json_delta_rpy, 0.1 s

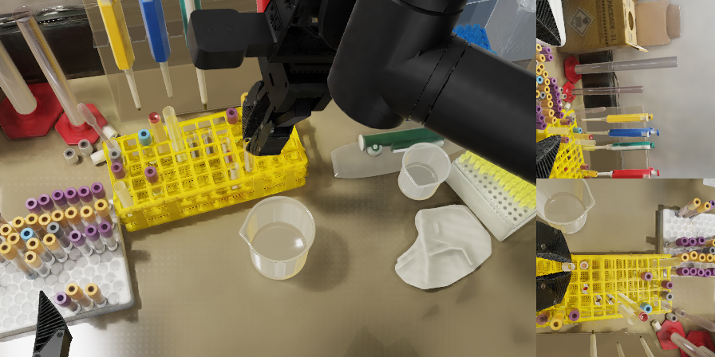R 537 -38 133, -3 34 -94, 100 9 0, 11. L 385 234 219, 97 -12 -23, -14 -99 -4, 95. Camera 165 6 833, 41 -7 -91, -16 -99 0

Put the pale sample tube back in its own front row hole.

{"right": {"position": {"x": -0.1, "y": -0.2, "z": -6.8}, "grip": 0.05}}
